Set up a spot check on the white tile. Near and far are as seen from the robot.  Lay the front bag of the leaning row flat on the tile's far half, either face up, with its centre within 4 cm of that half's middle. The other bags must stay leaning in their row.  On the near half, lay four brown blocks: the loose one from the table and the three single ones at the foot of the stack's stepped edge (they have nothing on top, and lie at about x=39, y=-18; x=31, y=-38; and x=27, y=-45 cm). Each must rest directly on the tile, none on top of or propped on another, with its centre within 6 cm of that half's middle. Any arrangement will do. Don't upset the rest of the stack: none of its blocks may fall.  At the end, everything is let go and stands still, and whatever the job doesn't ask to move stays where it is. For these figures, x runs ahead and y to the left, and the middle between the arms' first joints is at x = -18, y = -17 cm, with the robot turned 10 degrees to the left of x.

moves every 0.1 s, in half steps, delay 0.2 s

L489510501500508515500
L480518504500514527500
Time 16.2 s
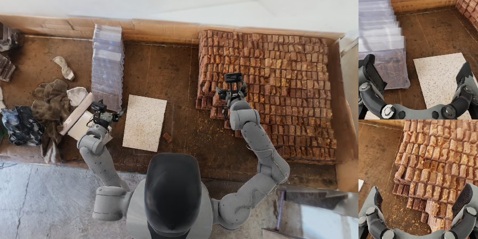C576 R558742353492557582599497512121e605751254 L415770341533527590594497466121e419796223

L471520506501516532500
L471520506503516532500
L469522505502514534500e422476489
L471522506500514534500e413468484
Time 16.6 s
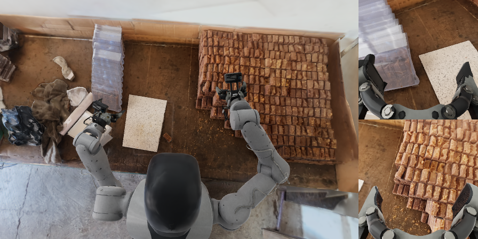C576 R558742353492557582599497512121e605751254 L412774341537533587589514457121e411795223

L474530503498518535500
L474528504500518534500
L471524506500516534500e435464493
L473522506500516534500e428456490
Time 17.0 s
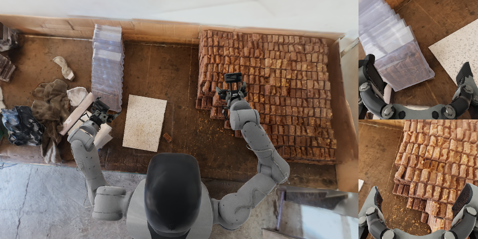C576 R558742353492557582599497512121e605751254 L406778343538541583577535447121e397789222

L474528503500516535500
L475528501498516533500
L474524503498516533500e443452495
L474524504500518534500e433440492
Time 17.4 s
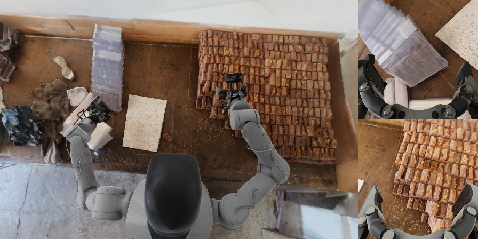C576 R558742353492557582599497512121e605751254 L401782344537549579560552440121e387783222

L474530503500518535500
L474530503498516535500
L475528505498518533500e444428500
L475528505500518534500e437412500
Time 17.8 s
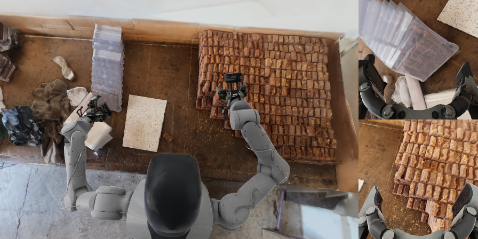C576 R558742353492557582599497512121e605751254 L396786345533556576538565434121e376773221

L474538504497518537500
L477540506498518535500
L481540515500516534500e465424525
L484538518499514531500e470426530
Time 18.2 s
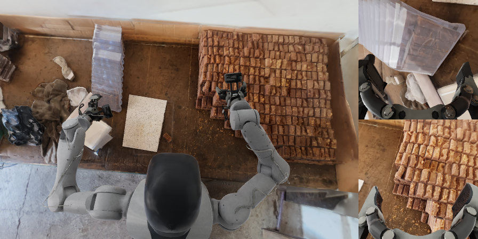C576 R558742353492557582599497512121e605751254 L391791347528563572513572432121e367759223

L489532507495512522500
L495524509500508515500
L498520514500506513500
L500520513499506510500e498488520
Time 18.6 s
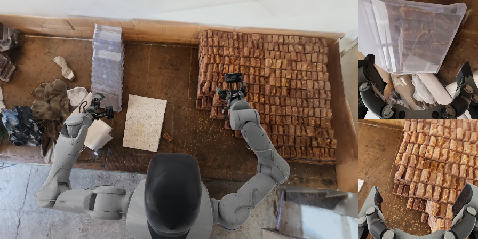C576 R558742353492557582599497512121e605751254 L389798350523568570494572431121e362749227

L500512513500504508500e497486518
L497512510500504508500
L497512510502504507500
L499510510502504507500
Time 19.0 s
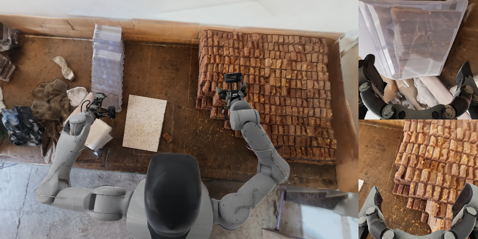C576 R558742353492557582599497512121e605751254 L389801352520570569487571431121e362747231

L501512509500504506500
L503508505
L501504502
hold
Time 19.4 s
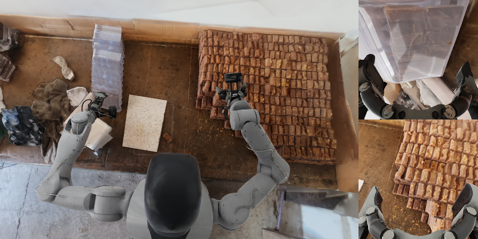C576 R558742353492557582599497512121e605751254 L388803354519570569482571432121e363748232

hold
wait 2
L503514511
L508526523
L511530526
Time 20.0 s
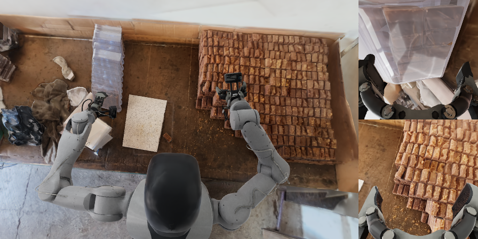C576 R558742353492557582599497512121e605751254 L388804354519570569481571432121e363749233

L509526526
L502520513
L500514500
L499512496
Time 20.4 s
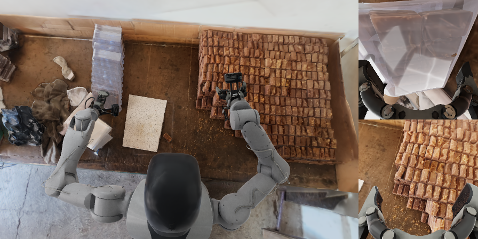C576 R558742353492557582599497512121e605751254 L390810359519570569481571432121e366754237

L499514491
L497518489e495490496
L498522487e495490496
L495518482504500499500
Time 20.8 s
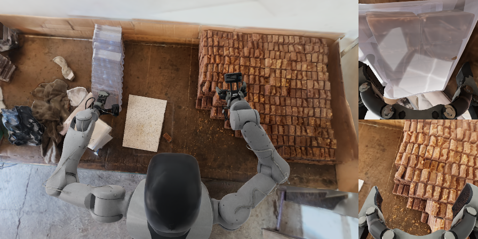C576 R558742353492557582599497512121e605751254 L390810359519569570482573434121e366755237

L494512479511500497500
L494506473516500496491
L492500470518498495491
L493494469512498495478
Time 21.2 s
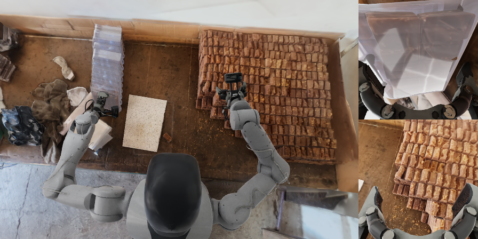C576 R558742353492557582599497512121e605751254 L390809358521561576483579441120e364752233

L492490470507500498482
L492484470502500501471
L491484468498500501479
L491480468496500501466
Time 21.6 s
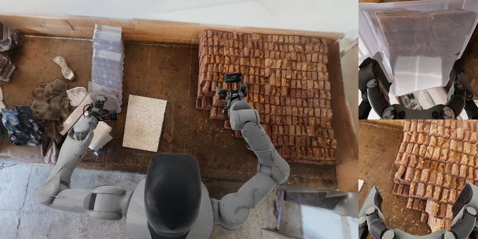C576 R558742353492557582599497512121e605751254 L389804354522552583487586450097e362746227

L489480467496500501475
L489480461498500501465
L489484455498500501476
L487492448498500499475
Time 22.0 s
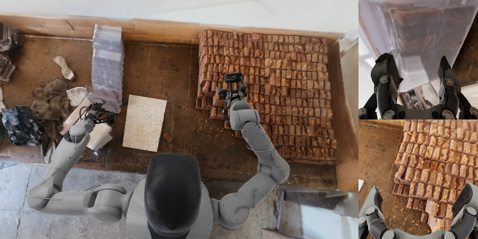C576 R558742353492557582599497512121e605751254 L387798349522552583486585450058e359737223

L486504443496500499485
L485514441496498499488
L485520441496498501493
L492514470496498501510
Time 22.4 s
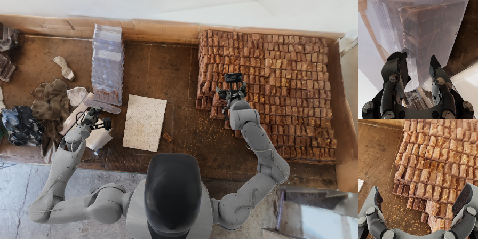C576 R558742353492557582599497512121e605751254 L385795340523551583486586451030e361742212

L501504498496500499512
L504494514498500499523
L506486521500500500517
L504488516500500500511
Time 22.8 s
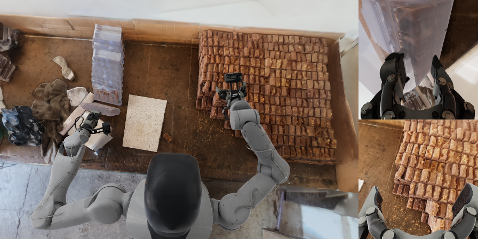C576 R558742353492557582599497512121e605751254 L384796336522553582486585449040e362744207

L501492509
L501506504493500502500
L501516504484500505500
L503516505481500507500
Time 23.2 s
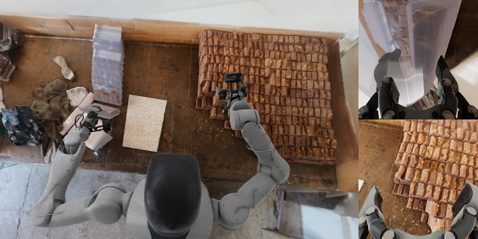C576 R558742353492557582599497512121e605751254 L384796337522554581486584447054e362743209

L502516507482500505500
L502516507482502505500
L502518507481502507500
L502508507490500505460
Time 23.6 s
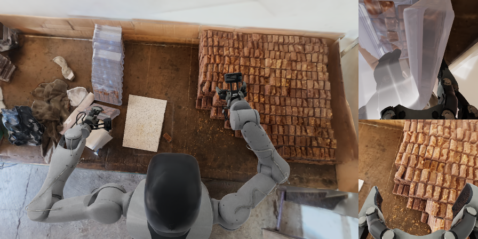C576 R558742353492557582599497512121e605751254 L384800338520566572483575436055e360739215

L501498504498500501460
L501496504500500500460
L501494504502500501466
L503494505502500501466
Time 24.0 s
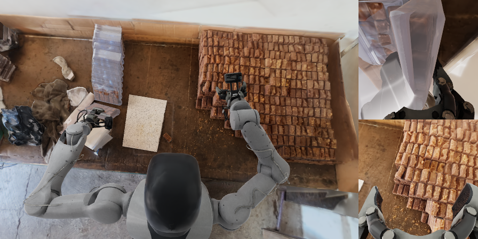C576 R558742353492557582599497512121e605751254 L384803338518572567482570431036e359736220

L503494505502500501466
L504474501
L507456498
L511442499
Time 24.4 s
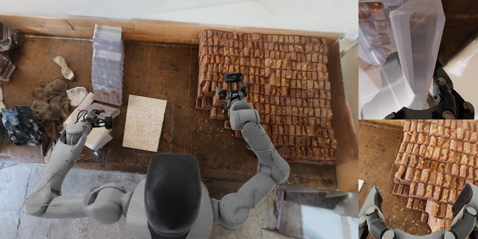C576 R558742353492557582599497512121e605751254 L384802338518572567481569430036e359736220

L511440499
L506460502
L501480504
L499494502
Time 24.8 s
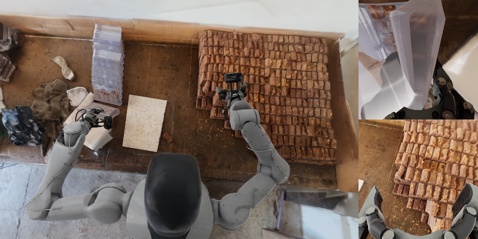C576 R558742353492557582599497512121e605751254 L386794336518572567481569430036e360739217

L501494502
L501494502
L501494502
L499496502
hold
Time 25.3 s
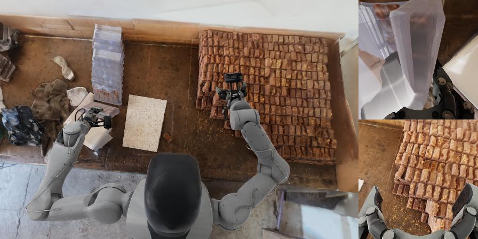C576 R558742353492557582599497512121e605751254 L386793337518572567481570431036e360739216

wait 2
L530500492502510499490
L558504482505520497490
L573508474506524495490
L570512471503522497490
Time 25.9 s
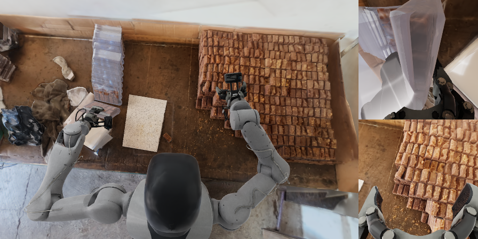C576 R558742353492557582599497512121e605751254 L390792336521570568479571433036e360739216

L572512470503524497490
L573512472503524497490
L571514472503524497490
L573514472503524497490
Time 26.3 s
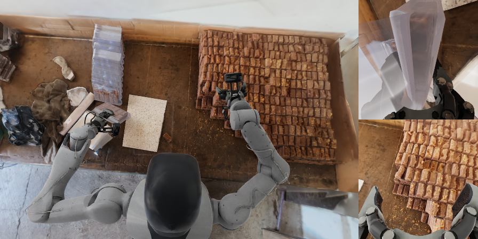C576 R558742353492557582599497512121e605751254 L404792332534566566470575441036e360740214

L570512475503524497490e494480513
L571514488504526495490e491466535
L572518497506530494490
L549516498502520494490
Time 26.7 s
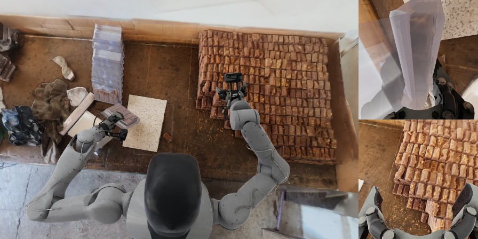C576 R558742353492557582599497512121e605751254 L418793328547562562463578450036e360738216

L540518514502520494490
L549518532507526490490
L550524542507532490490
L542536542504532493490
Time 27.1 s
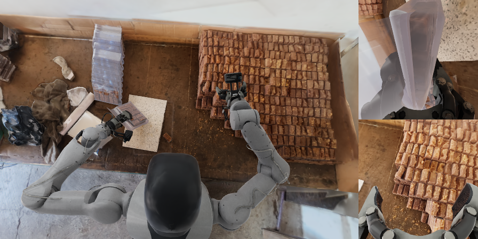C576 R558742353492557582599497512121e605751254 L430794331562554557461584462035e360728230

L522534525501518498490
L524526530502518494490
L535520542505524489490
L528518538506516494490
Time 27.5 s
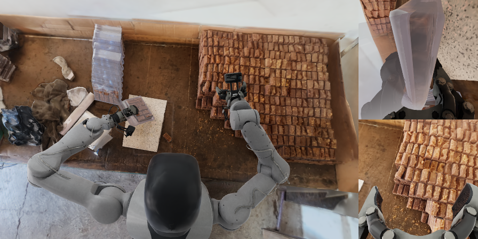C576 R558742353492557582599497512121e605751254 L438797338575547546461588474035e368714256

L526524531504514493490
L533528537505520489490
L531534535505514491490
L519540518502504492490
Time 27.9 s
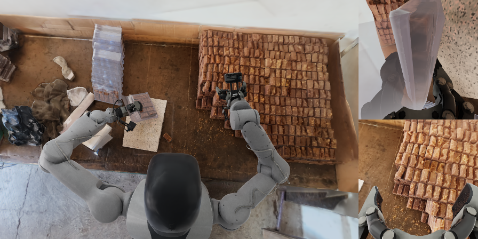C576 R558742353492557582599497512121e605751254 L445800345584539537464592484036e376718268

L506530502499500496514e523516522
L500514500500498500512e515500513
L498504499499500502510
L496506499
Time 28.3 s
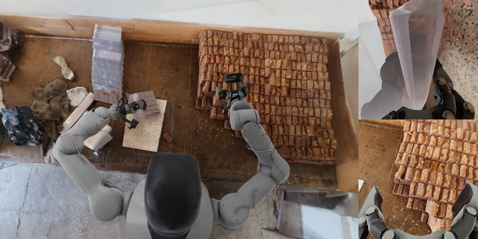C576 R558742353492557582599497512121e605751254 L449805349588534534468594487041e382724275

L496508499
L496508499
L496506499
L493496496499498502509
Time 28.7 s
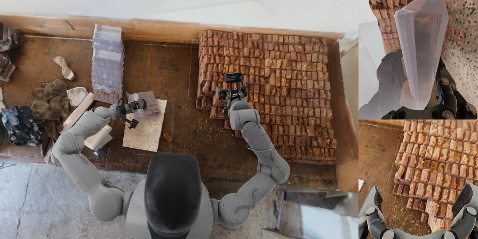C576 R558742353492557582599497512121e605751254 L449804349588534534468594488046e383723276

L489486495499500502509
L481492494496500511516
L473506494492500520512
L481516494489500528516e513456506
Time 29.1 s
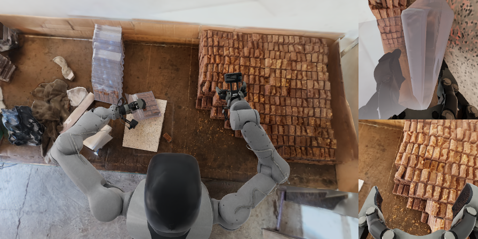C576 R558742353492557582599497512121e605751254 L448804348587537534466593486057e382721275

L488520498491500531510e523454513
L498510499494502519506
L498510499494502519508
L498518499491500522507
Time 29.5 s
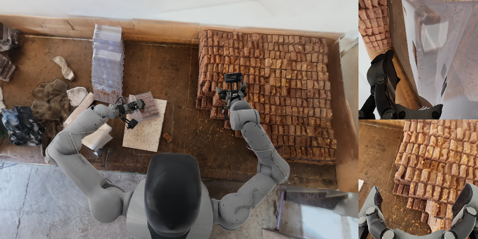C576 R558742353492557582599497512121e605751254 L444808347578554531450584480074e384714276

L502510501494500519505
L496502499496502513506
L489500496496502513505
L485504493496500513500
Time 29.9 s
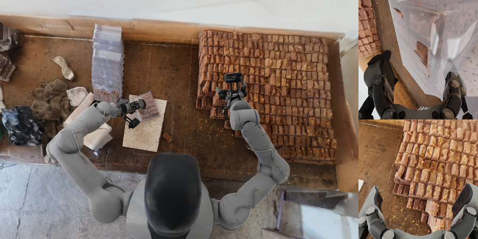C576 R558742353492557582599497512121e605751254 L444810347570565528440576475082e387710277

L486504491496500513500
L491504495498500508500
L496500499
L497502497
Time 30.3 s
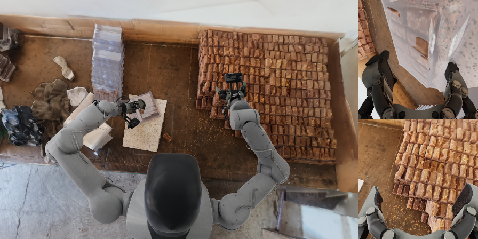C576 R558742353492557582599497512121e605751254 L442810346565571526434570473086e388707277

L497502497
L496504499
L496504499
L496502499
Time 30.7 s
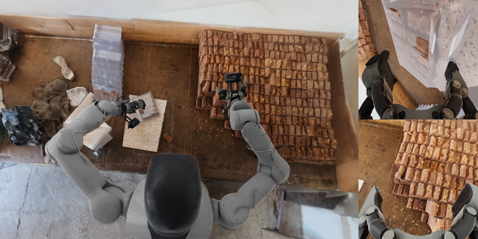C576 R558742353492557582599497512121e605751254 L442810346565572526433570474086e388706277

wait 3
R481518486498494499494 L487496496
R461536471496490499494 L474490490
R451548462494488498495 L469486486
R470532476496492499500e518486482 L481490492
R472532477496492499494e520480483 L480482492
R471534472497492495494 L469472486
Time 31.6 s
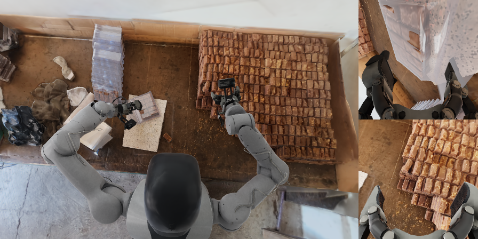C576 R550748348487558580598498518115e606753252 L437809344564572526433569473086e385705274

R453544463495488496500 L460464486
R470532476496492499500 L476478490
R472530477496492499493e509492490 L478474491
R461538469496490499493e509492490 L469468486
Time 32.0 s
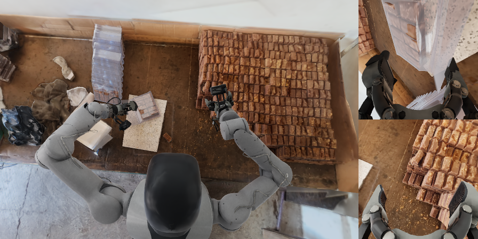C576 R544754342483561578597497524110e608752250 L431804342564572526433569474086e382702270

R453546463495486496500 L458460487
R472528477497492497500 L475474492
R472532477496492499494 L473476494
R461538469496490499494 L463474491
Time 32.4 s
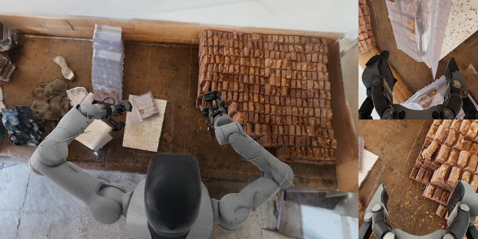C576 R537761337478563575595496531103e609752249 L424799340564572526433569474086e378700264

R449550461494486498500 L450470493
R466530475496490499500 L468480496
R468530475496492499494e499500502 L466484500
R459536471496490499494e497502503 L454484499
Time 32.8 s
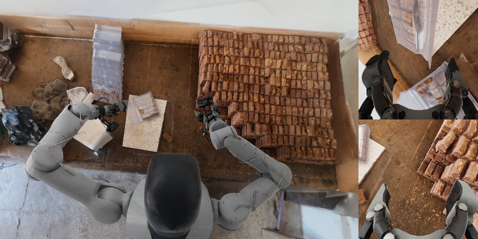C576 R530768332474565572593496537098e608754248 L417794338564572526433569474086e375699260

R449548461494486498495 L441484503
R468528475496492499500 L464490502
R466530473496492499493 L465492504
R459536471496488499494 L455490503
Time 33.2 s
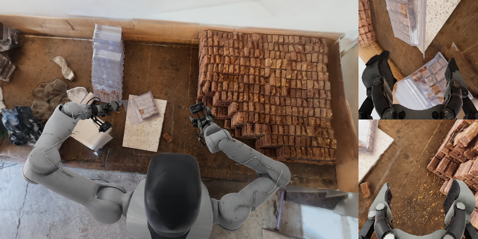C576 R522775326470567568590496544092e607755249 L409792338564572526433569473086e373699257

R447548461494486498500 L440490505e486520491
R468530475496492499500 L464494502e490516493
R466530473496490499494 L466492502
R459536469496488499494 L456490501
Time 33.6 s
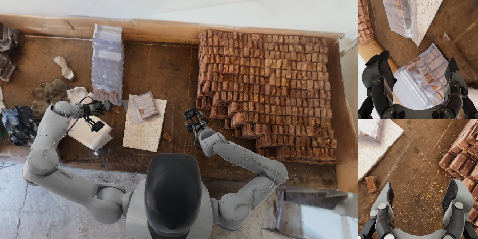C576 R515782321466569564587497549086e605758250 L400790338564572526433569474086e372701256

R448548459494486498500 L442490505
R466530475496492499500 L465494504
R465530472496492501493 L489498503
R457536468496490499493
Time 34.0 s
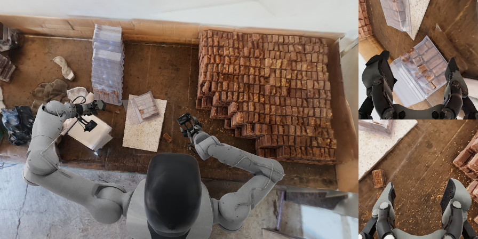C576 R508789315463571560583497556081e602761251 L391788338564572526433569474086e371703256

R448548459494486498495
R466528475496490499500
R468530475496492499494
R461538471496490499494
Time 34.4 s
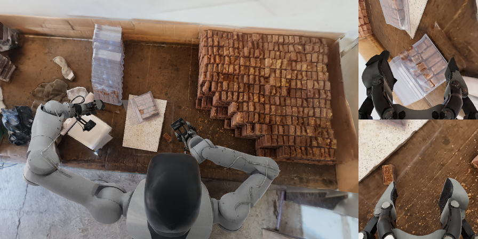C576 R500795309459573555579498561074e599764253 L390788338564572526433569473086e371704256

R453546463494486498500e472532502
R468530474496490499500e478526497
R473524477496494501494
R475522480496494501494
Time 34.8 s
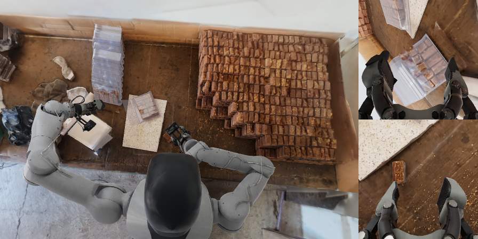C576 R493802304456574551575498567069e595768254 L390788338564572526433569474086e371704256

R475524480496494499495
R479518485
R483514488498496499500
R486512490
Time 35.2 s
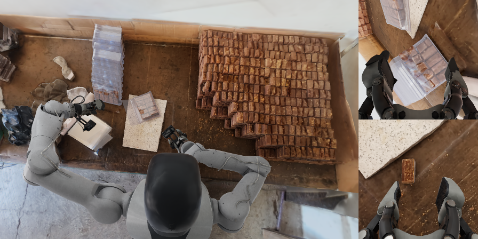C576 R489806301455575548572499569063e592771254 L390788338564572526433569474086e371704256

R488512490498496499500
R488512490
R488510492
R488510492500496500500
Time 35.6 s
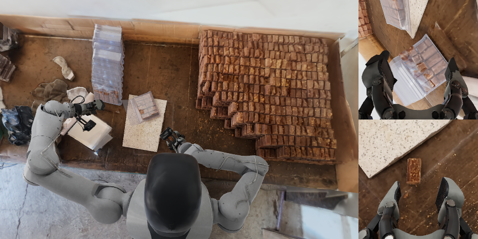C576 R487808299454576546571500571062e591772255 L390788338564572526433569474086e371704256

R492506493
R497504497
hold
hold
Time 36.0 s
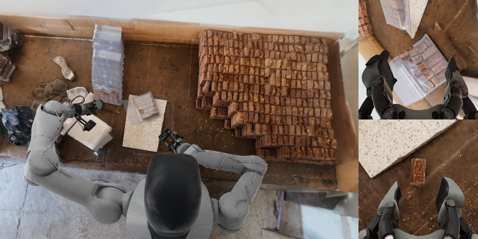C576 R485810298453576545569500572062e590773255 L390788338564572526433569474086e371704256

R492520500500508500494
R485540500500514500494
R482548499498508501491
R482542505498502501494
R488532511498502499495
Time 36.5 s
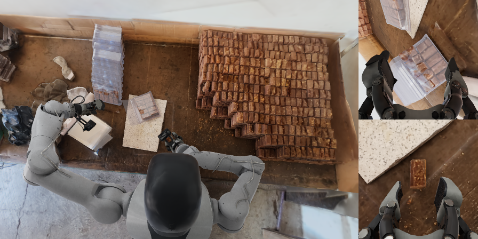C576 R483814298456576548573500568056e587775255 L390788338564572526433569474086e371704256

R489524509
R492512506500500500460e488516492
R496504501500498500460e493512489
R499500498500500500461
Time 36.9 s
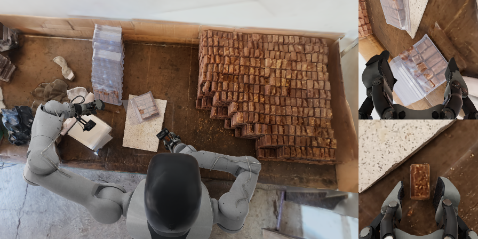C576 R481820300457576548574500567045e584778254 L390788338564572526433569474086e371704256

R500500500500500500469
R500500500500500500469
R498500499500500500469
R498480501
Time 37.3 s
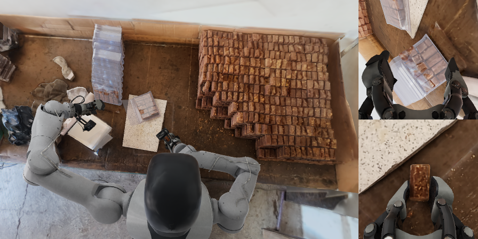C576 R481820300457576548574500567032e584779253 L390788338564572526433569474086e371704256

R496460505
R495444511
R495442511
R496464507
R496484505
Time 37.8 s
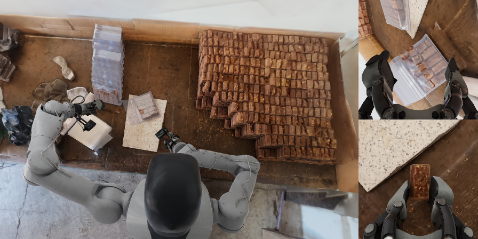C576 R481814301457577547574500567032e583777256 L390788338564572526433569474086e371704256

hold
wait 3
R473494513500496500490
R446490527500492500490
R431486535500488500490
